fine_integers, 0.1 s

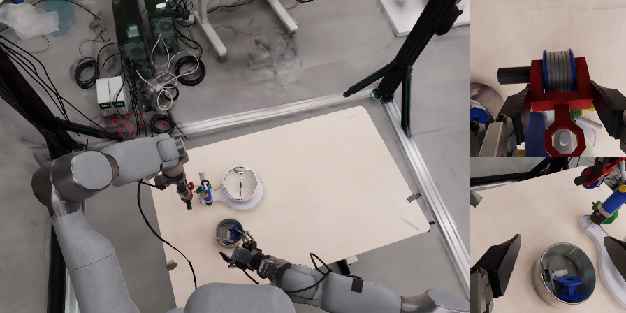R 327 37 150, 50 68 -54, 87 -34 37, 78. L 504 184 121, -1 -17 -99, 93 36 -7, 50. Camera 35 15 1315, 46 1 -89, 6 -100 2
32735,3666,15040,-19672,-16511,-13648,7830,50428,18379,12060,17154,25125,-2191,5013

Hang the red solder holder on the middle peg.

32727,3670,15036,-19672,-16499,-13637,7974,50483,18362,11852,17142,25141,-2171,858
